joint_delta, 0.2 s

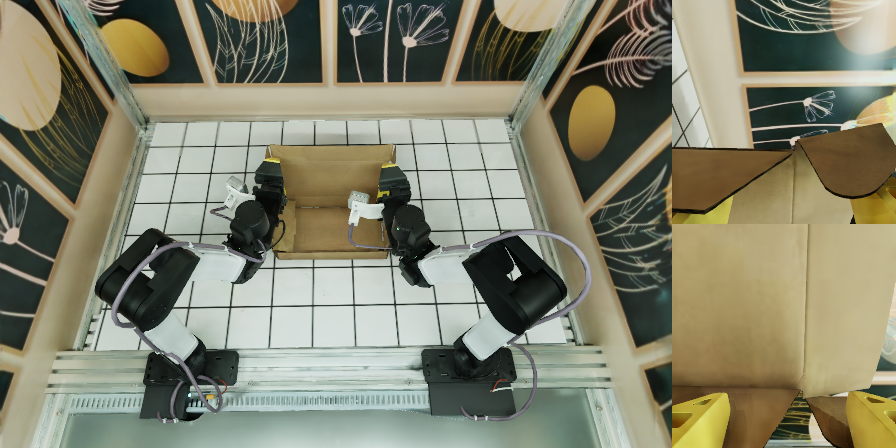R joints 35 92 28 64 26 -90, 384 -130 201, 99 14 1, -1 1 100, 59. L joints -34 96 32 66 -25 -88, 397 119 209, 99 -16 2, -2 0 100, 56. Camera -167 -8 963, 49 -1 -87, -1 -100 0

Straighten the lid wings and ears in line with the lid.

R469483484493458502501 L526478469492541495501
